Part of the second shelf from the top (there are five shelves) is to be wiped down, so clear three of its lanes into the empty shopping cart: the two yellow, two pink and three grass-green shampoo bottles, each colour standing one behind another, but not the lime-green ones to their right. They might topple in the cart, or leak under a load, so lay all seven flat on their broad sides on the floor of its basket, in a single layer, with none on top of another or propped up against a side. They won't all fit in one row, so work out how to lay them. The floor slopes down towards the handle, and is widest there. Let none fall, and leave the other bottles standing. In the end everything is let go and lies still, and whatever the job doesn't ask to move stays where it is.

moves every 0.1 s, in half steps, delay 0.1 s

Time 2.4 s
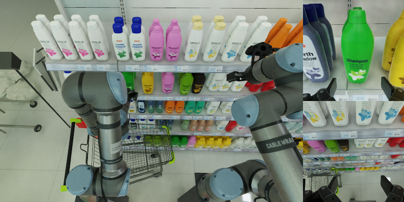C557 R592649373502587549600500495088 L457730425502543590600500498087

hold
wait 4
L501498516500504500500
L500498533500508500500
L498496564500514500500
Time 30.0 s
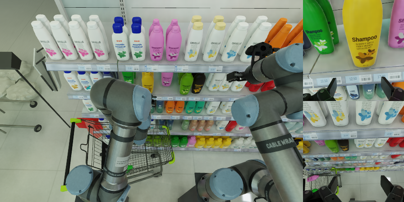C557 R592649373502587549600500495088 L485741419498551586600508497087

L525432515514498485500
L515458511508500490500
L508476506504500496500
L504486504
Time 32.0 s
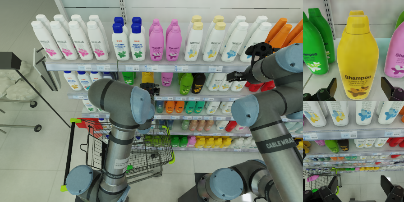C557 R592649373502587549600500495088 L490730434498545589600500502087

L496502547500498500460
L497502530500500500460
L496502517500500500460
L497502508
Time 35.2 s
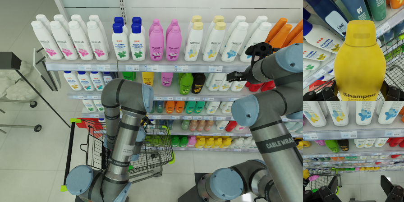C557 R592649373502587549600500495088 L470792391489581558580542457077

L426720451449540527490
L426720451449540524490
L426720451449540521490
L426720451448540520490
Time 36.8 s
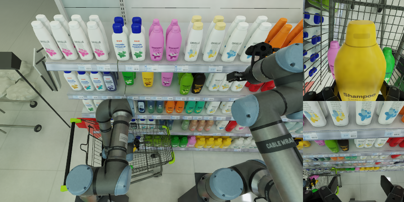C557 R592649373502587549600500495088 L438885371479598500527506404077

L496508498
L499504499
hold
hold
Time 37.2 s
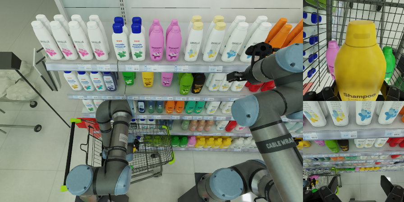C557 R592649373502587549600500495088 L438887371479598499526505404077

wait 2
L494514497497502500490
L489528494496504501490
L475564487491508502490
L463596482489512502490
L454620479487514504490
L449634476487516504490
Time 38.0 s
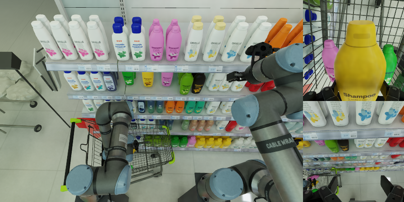C557 R592649373502587549600500495088 L435893370478597497523503403077

L447634477490514504490
L449630479493514504490
L454616482496510504490
L458606487497506503490
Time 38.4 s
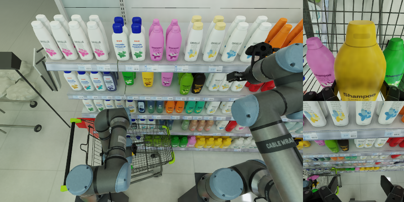C557 R592649373502587549600500495088 L430907367476597495517499402077

L464590490
L466580493
L471570494
L473562497
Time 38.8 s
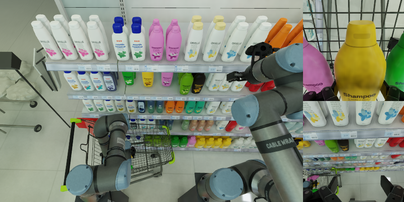C557 R592649373502587549600500495088 L425921366475597494515498401077

L476552497
L480544499
L486530499500500500514
L492520500500500500510
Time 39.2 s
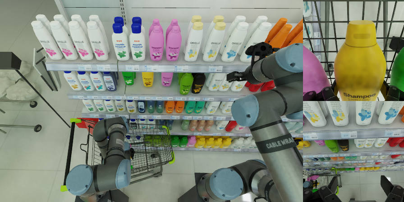C557 R592649373502587549600500495088 L422927365475597494515498401077

L494512500500500500510
L497506500500500500510
L499504499500500500510
hold
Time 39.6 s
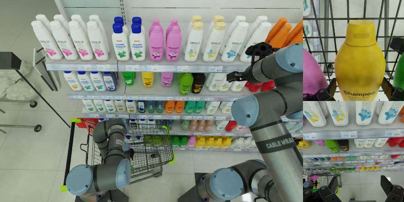C557 R592649373502587549600500495088 L421929365475597494515498401087

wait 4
L501488501
L504476502
L507464502
L508452506
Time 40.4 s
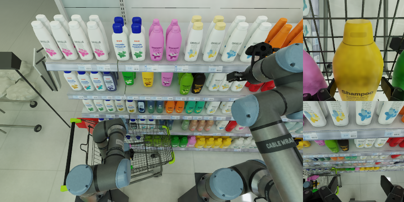C557 R592649373502587549600500495088 L421929365475597494515497401087

L512442505
L514434506
L517420507
L519410510501498499500
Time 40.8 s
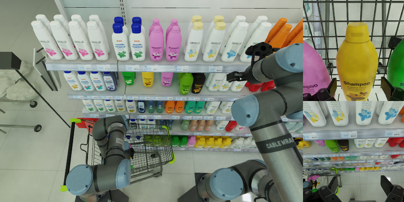C557 R592649373502587549600500495088 L422923365475597494515497401087

L522394515503496497500
L525380518506492495500
L528362526510488493500
L532348533516484491500
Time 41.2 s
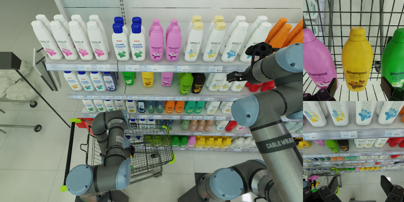C557 R592649373502587549600500495088 L424911366476597494516498401087

L537328542526480490500
L542312546534476490500
L545296553546472488500
L548284556553470487500
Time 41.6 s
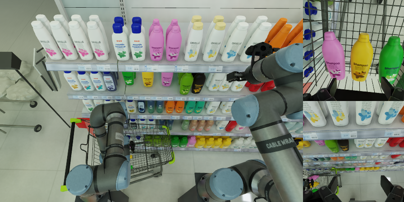C557 R592649373502587549600500495088 L428892371480598502524507403087

L551276559560468486500
L551272562565466485500
L551270562567464482500
L551268562569464481500
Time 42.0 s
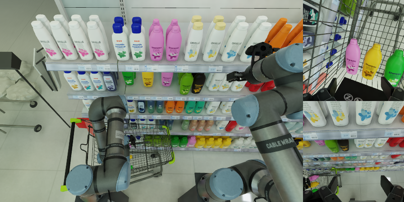C557 R592649373502587549600500495088 L433869377483597519536524410087

L551268562569464478500
L551268562571464477500
L551268562572464473500
L549268561572464470500
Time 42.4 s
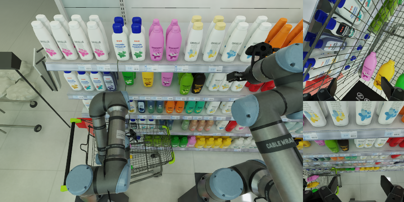C557 R592649373502587549600500495088 L439842384485589543551544426087

L548270559573464467500
L548270559571466463500
L545270559571466460500
L545270559570468456500
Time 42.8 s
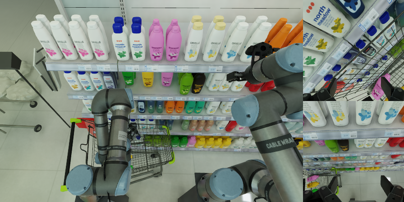C557 R592649373502587549600500495088 L445815392487574566567556451087

L542270559570470453500
L542270559571472450500
L541270560569476446500
L542270562570478443500
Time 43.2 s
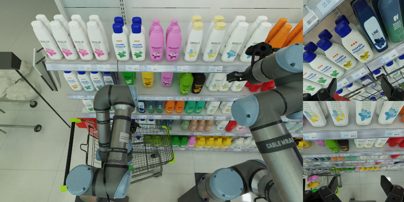C557 R592649373502587549600500495088 L450785400488551585583552480087

L540272566568482438500
L539274570568486436500
L537280583567490434500
L535284595566494435500
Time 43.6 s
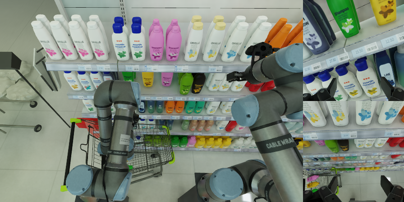C557 R592649373502587549600500495088 L455758408491528595595532500087

L526314619557496443500
L520342638548500452500
L511392644531500466500
L504432642521502478500
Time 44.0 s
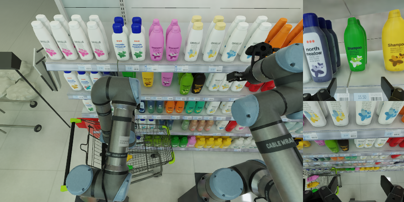C557 R592649373502587549600500495088 L458736422492506600599508507087

L499460619511500488500
L496478595506500495500
L498486564
L499490538
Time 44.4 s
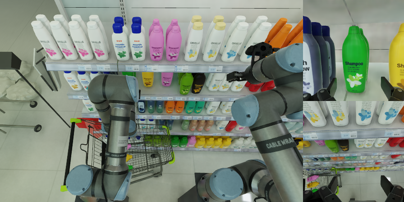C557 R592649373502587549600500495088 L458730435493501600600501507087

L500494521
L501494510
L500496506
L500496503
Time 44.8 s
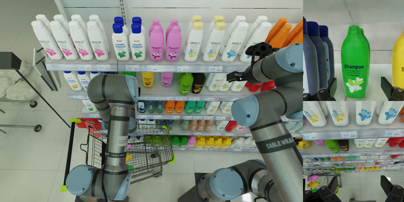C557 R592649373502587549600500495088 L458730440493500600600501507087

hold
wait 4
L496500514500502500500
L493500531
L487498563500506500500
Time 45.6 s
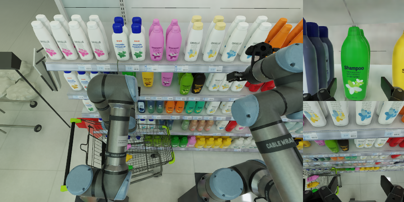C557 R592649373502587549600500495088 L458729441493500600600500507087

L481498590500510500500
L482498600500508500500
L486498601500506500500
L490498584
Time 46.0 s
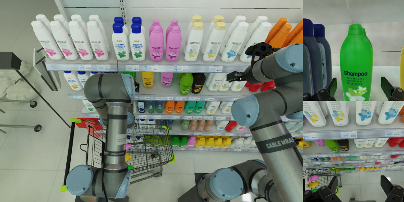C557 R592649373502587549600500495088 L457729448496500600600500504087

L494502568
L496504547500502500460
L499504528500500500460
L499504517500500500460
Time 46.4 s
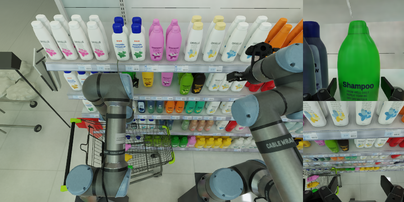C557 R592649373502587549600500495088 L455728458497500600600500503087

L500504508
L501506504497500500460
L500506503497500500460
L501506501497500500460
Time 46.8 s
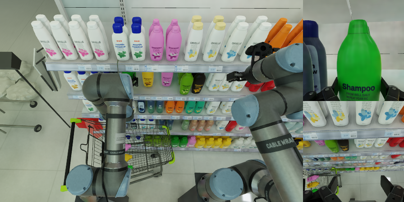C557 R592649373502587549600500495088 L455728460497499600600500503077

L500504500497500500460
L500504500
L500504500
L500504500
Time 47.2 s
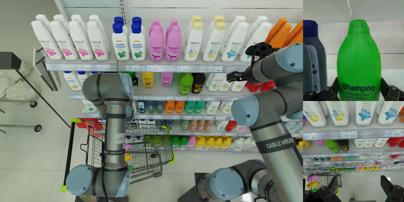C557 R592649373502587549600500495088 L455728460497500600600500503077

L500504500
L500492492
L501480483
L501478448
L503476414
L503476384
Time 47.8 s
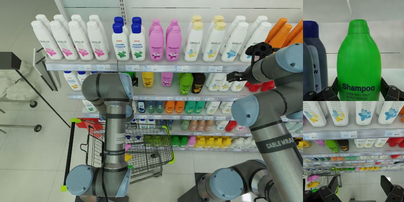C557 R592649373502587549600500495088 L455727458497501600600500503077

L504482364
L505486353
L505488347
L506492333
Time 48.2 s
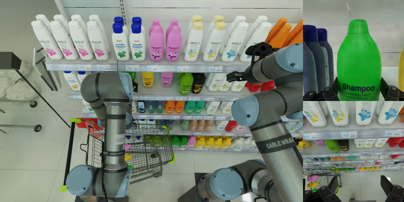C557 R592649373502587549600500495088 L456726443497501600600500503076

L508496321500502503490
L515534314486506515490
L521572311475510526490
L529616329460516539490
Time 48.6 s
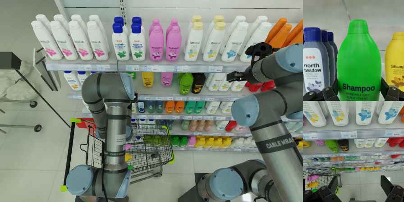C557 R592649373502587549600500495088 L456727423498502600600502502076

L535650347448522547490
L539676370442528552490
L543692389438532553490
L542702403436538552490
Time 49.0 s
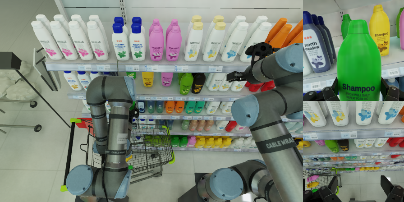C557 R592649373502587549600500495088 L460740406502519598598517494076

L541710412434542549490
L541716417434546546490
L538718420433546542490
L537720421434548538490
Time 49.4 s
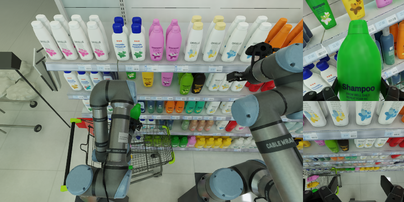C557 R592649373502587549600500495088 L465768394511549587589534469076

L534722421435550532490
L531722421438552527490
L530722419437552522490
L528722418438552518490
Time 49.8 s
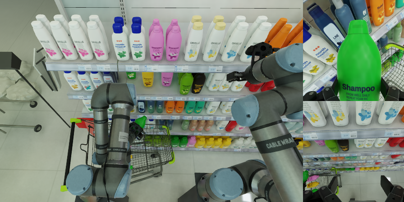C557 R592649373502587549600500495088 L469795385518572567575534443076

L527722416438552515490
L527720416440552511490
L524720416440550508490
L524720416440550505490
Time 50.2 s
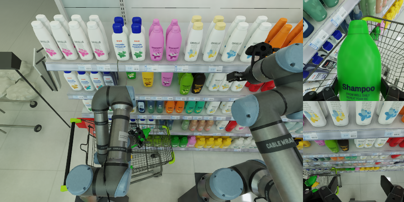C557 R592649373502587549600500495088 L472819376523587544560523424076

L521720416439548504490
L520712420442546501490
L518704422445542501490
L516680431452536500490
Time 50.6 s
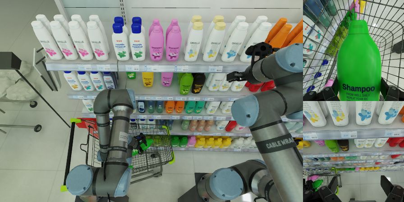C557 R592649373502587549600500495088 L475849366527595513541500409076

L514658441459532499490
L511622455467524500490
L509594465476518500490
L507560478486512499490
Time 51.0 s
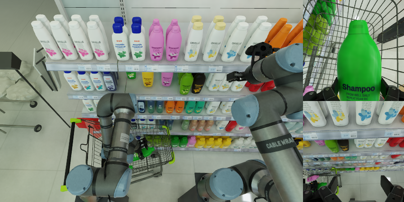C557 R592649373502587549600500495088 L476867359527596493529485406076

L504536486492508500490
L503518492496504498490
L502508496
L502504496
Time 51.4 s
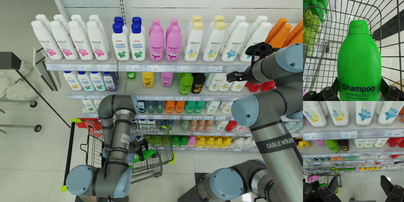C557 R592649373502587549600500495088 L477874356527595486525479405076

hold
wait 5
L500514497497502503490
L503530492494504503490
L505568479486510502490
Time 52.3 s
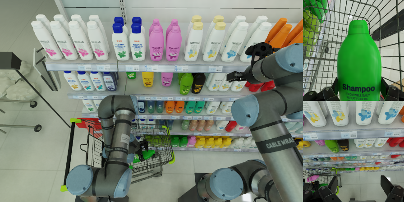C557 R592649373502587549600500495088 L477875356528595485524478405076

L509602468479516503490
L508630464474518502490
L509648462474518502490
L507648469479514500490
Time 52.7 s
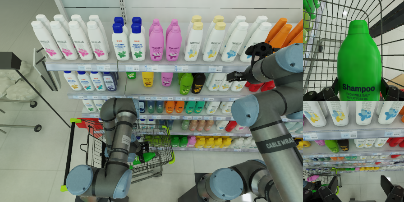C557 R592649373502587549600500495088 L478885353526594477520472406076

L507644475484512501490
L504628483490508501490
L502616490494504500490
L500598494
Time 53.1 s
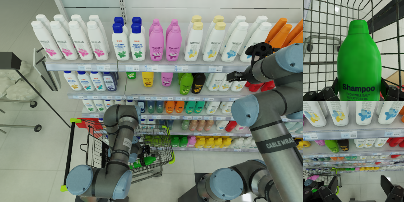C557 R592649373502587549600500495088 L479903350524592469515465408076

L500586497
L500568497
L500554497
L500536497500500500514
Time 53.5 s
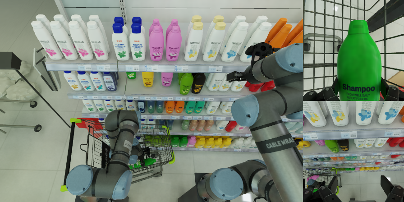C557 R592649373502587549600500495088 L479912350524592468514464408076

L499524499500500500511
L500514500499500501511
L500508500499500501511
L500504500499500501511
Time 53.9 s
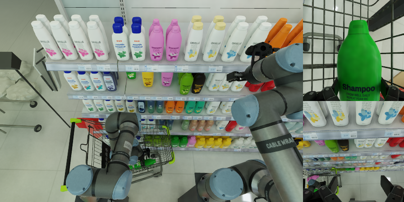C557 R592649373502587549600500495088 L479917350524592468514464408082

hold
hold
hold
hold
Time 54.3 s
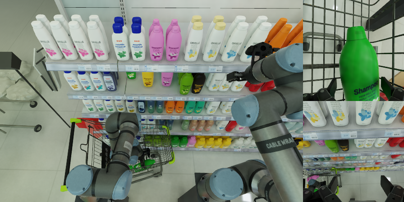C557 R592649373502587549600500495088 L479917350524592468515464408087

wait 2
L500488503
L500476503
L500458506
L499444511
L498428513
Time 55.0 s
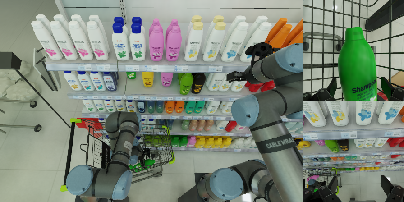C557 R592649373502587549600500495088 L479915349524591467515463408087

L498414515
L500396518504500499500
L503380524507498499500
L511362533516494499500
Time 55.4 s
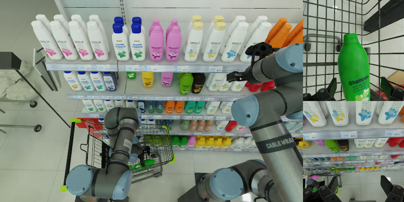C557 R592649373502587549600500495088 L479907350524591467515463408087

L518346541523490498500
L527326551533484497500
L535308560540480496500
L544292570548474494500
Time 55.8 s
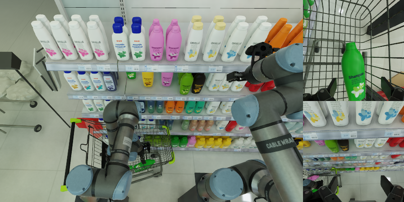C557 R592649373502587549600500495088 L481888355525594476518471406087

L550280576556470493500
L557274581560468492500
L559270584563464489500
L562268584564462488500
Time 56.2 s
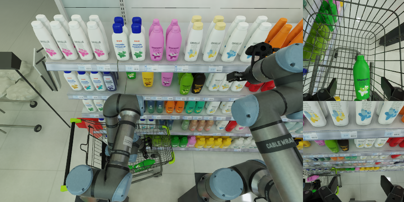C557 R592649373502587549600500495088 L486863364528596500529492405087

L562268587566460486500
L562266587566460484500
L562266587566458481500
L564266585566458475500
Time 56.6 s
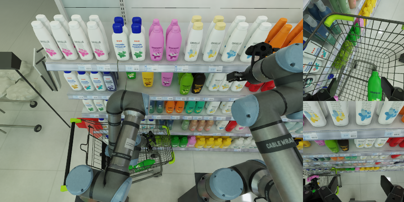C557 R592649373502587549600500495088 L493836374530590530544515411087

L562266584567456472500
L562266584565454468500
L559266584564454464500
L559268584563454459500
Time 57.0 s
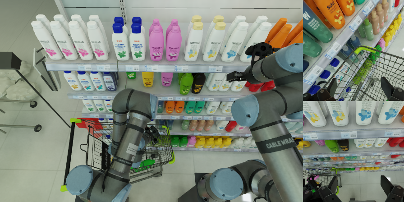C557 R592649373502587549600500495088 L501809385530575559561532428087

L558268585562454455500
L558268585561454451500
L558268588559454446500
L556270589558456442500
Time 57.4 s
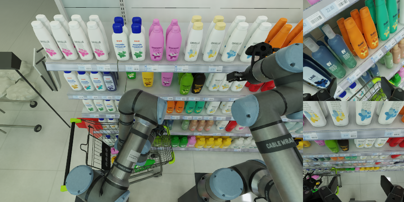C557 R592649373502587549600500495088 L508782395528552581579536450087

L556272592557458438500
L556276601554460435500
L555282609553462433500
L552304626546468437500
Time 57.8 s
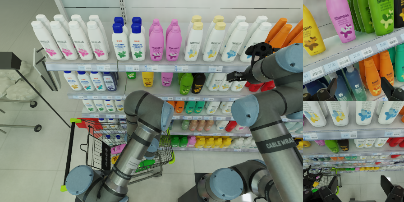C557 R592649373502587549600500495088 L515756407521525595593524473087

L548326643541472444500
L538376646528482459500
L529418646518488473500
L519452623511494485500
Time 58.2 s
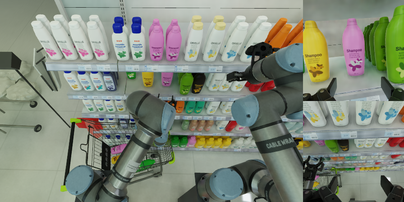C557 R592649373502587549600500495088 L521736423513504599599505487087

L510472601506496492500
L508488568
L503494543
L502498523
